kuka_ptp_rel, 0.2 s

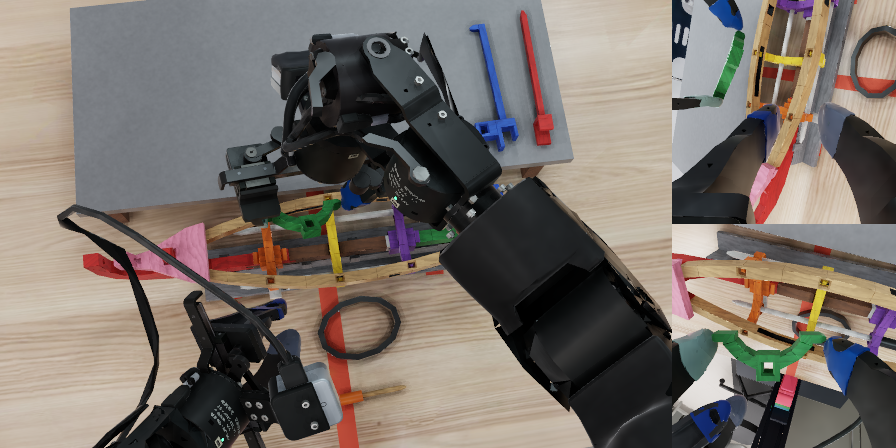R joints 54 -3 -43 49 47 -24 -82, 328 19 154, -14 24 -96, 14 -96 -26, 73. L joints -5 -50 58 116 14 1 23, 230 46 155, 62 -52 -59, -76 -20 -62, 25. Camera 130 14 824, 26 -3 -97, -12 -99 0

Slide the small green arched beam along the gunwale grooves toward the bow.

R: PTP_REL {A1 0.63, A2 0.97, A3 -2.71, A4 0.18, A5 3.66, A6 -0.79, A7 1.14}
R: GRIP(61.9)
L: PTP_REL {A1 -1.91, A2 2.91, A3 2.20, A4 0.70, A5 8.37, A6 -1.60, A7 7.11}
L: GRIP(24.6)
